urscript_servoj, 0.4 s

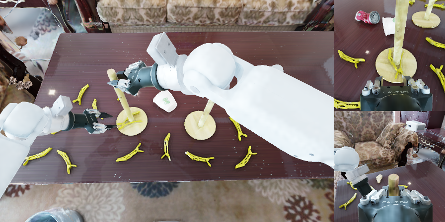R joints 15 63 -49 80 65 -28 -21, 610 152 297, 31 81 -50, 93 -36 0, 22. L joints 23 -47 8 -70 -12 25 57, 586 214 53, 31 -56 -77, -88 -48 0, 49. Camera 302 0 707, 45 -1 -89, -1 -100 1
servoj([0.2653, 1.0997, -0.8499, 1.3959, 1.1269, -0.4864, -0.3740]) # right
rq_move(201) # right
servoj([0.3932, -0.8244, 0.1469, -1.2132, -0.2161, 0.4340, 0.9888]) # left
rq_move(131) # left

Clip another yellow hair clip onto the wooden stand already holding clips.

rq_move(234) # right
servoj([0.5413, -0.9341, -0.0536, -1.3255, -0.3591, 0.7072, 0.5253]) # left
rq_move(130) # left
